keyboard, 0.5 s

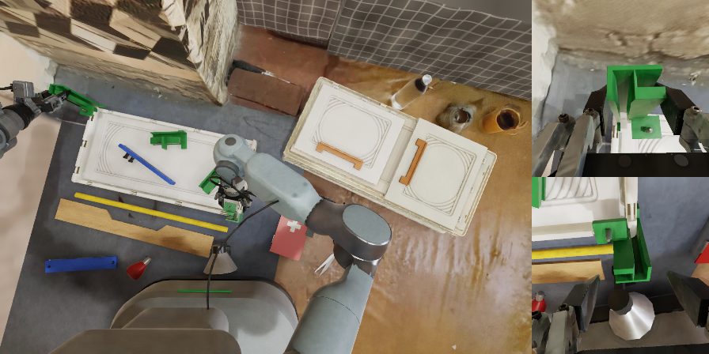R -123 981 -19, -9 87 -48, 98 -2 -22, 69. L -670 910 356, 16 71 69, 99 -8 -15, 45. Camera 1137, -2 100 9, 100 2 0

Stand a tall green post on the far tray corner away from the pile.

L> f1 w7 i1 e4 j4 x45
